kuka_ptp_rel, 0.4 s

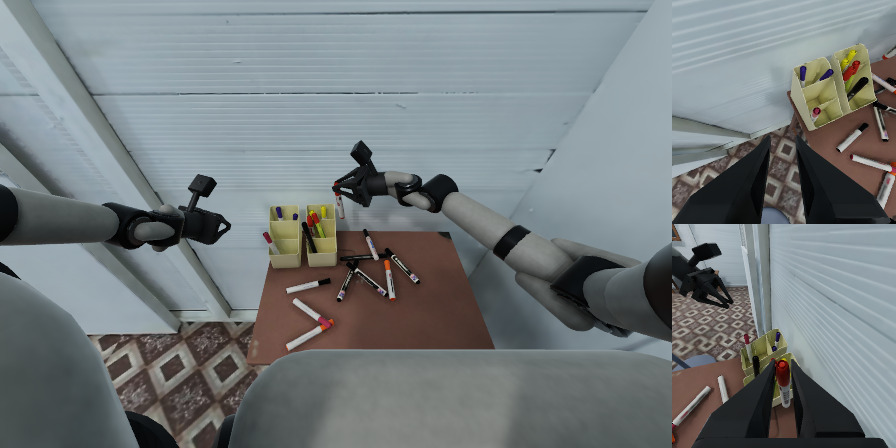R joints -27 26 -35 -93 23 11 -38, 598 56 257, 33 89 -31, 94 -32 7, 19. L joints -77 61 -109 -79 89 -7 -11, 508 348 204, 66 -25 -71, -35 -94 0, 29. Torso joints 703. Base. Camera 63 58 665, 70 0 -72, 0 -100 0

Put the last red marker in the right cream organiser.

R: PTP_REL {A1 4.44, A2 -2.72, A3 1.93, A4 -1.36, A5 5.54, A6 2.29, A7 7.75}
R: GRIP(0.0)
L: GRIP(29.8)
